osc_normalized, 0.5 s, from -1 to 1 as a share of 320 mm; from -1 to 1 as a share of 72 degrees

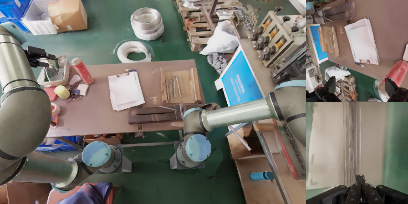R 55 -983 -10, 7 0 -100, -4 100 0, 1. L 427 459 381, 26 -66 -70, 11 74 -66, 88. Camera -118 -20 935, 46 -2 -89, -6 -100 0

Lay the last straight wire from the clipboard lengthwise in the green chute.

[-0.002, 0.003, -0.165, 0.000, 0.000, 0.000, 0.63, 0.000, 0.000, 0.000, 0.000, 0.000, 0.000, -1.00]
